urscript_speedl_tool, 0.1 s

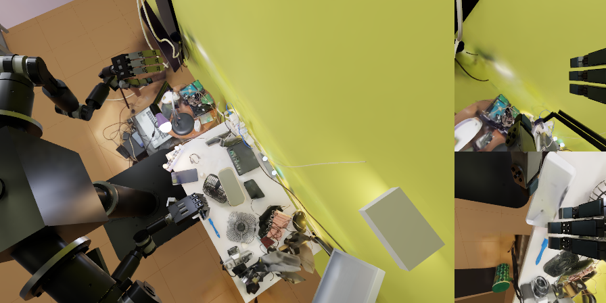R -194 1257 4, 7 93 -36, -99 10 6, 47, tips -109 -57 137, -127 -132 127, -86 -132 133, -62 -150 126. L -386 982 670, 65 63 42, 54 -78 33, 114, tips -112 42 144, -161 174 130, -136 196 129, -109 216 121. Camera 1278, 0 97 26, 100 0 0

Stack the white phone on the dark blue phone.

speedl(in_tool([0.022, 0.000, -0.054, 0.00, -0.04, -0.04]), a=5) # right
rq_move(176) # right
set_thumb([0.000, 0.000, 0.000]) # right
set_index([-0.002, 0.000, -0.011]) # right
set_middle([0.081, 0.109, -0.035]) # right
set_ring([0.069, 0.102, -0.040]) # right
speedl(in_tool([0.000, 0.000, 0.000, 0.00, 0.00, 0.00]), a=5) # left
rq_move(0) # left
set_thumb([0.000, 0.000, 0.000]) # left
set_index([0.000, 0.000, 0.000]) # left
set_middle([0.000, 0.000, 0.000]) # left
set_ring([0.000, 0.000, 0.000]) # left
